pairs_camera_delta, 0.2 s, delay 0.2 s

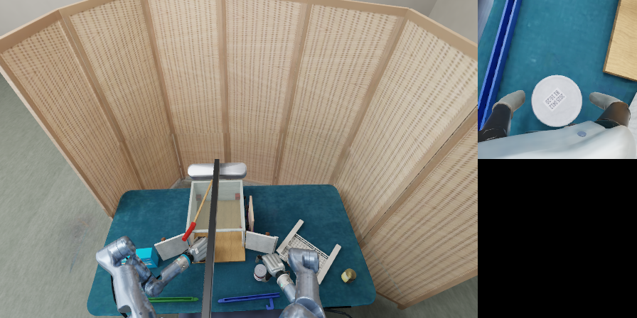R 105 535 1158, -44 65 62, -30 -75 58, 75, tips 7 85 132, 0 147 144, -13 85 74, -31 81 76, -47 82 64. L -188 434 1166, -24 25 94, 88 -36 32, 89, tips -13 70 135, -2 148 149, 13 71 73, 29 75 69, 47 77 66. Camera 1283, 1 -69 -73

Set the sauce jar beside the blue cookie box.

R: position x=+25 y=-15 z=-29 rotation rx=+0.4 ry=-1.7 rz=+1.5 grip=+6 | L: position x=-5 y=+3 z=+19 rotation rx=+0.2 ry=-0.6 rz=+0.1 grip=-38 thumb thumb_x=+0 thumb_y=+7 thumb_z=-5 index index_x=+2 index_y=-9 index_z=+1 little little_x=+0 little_y=+0 little_z=+0
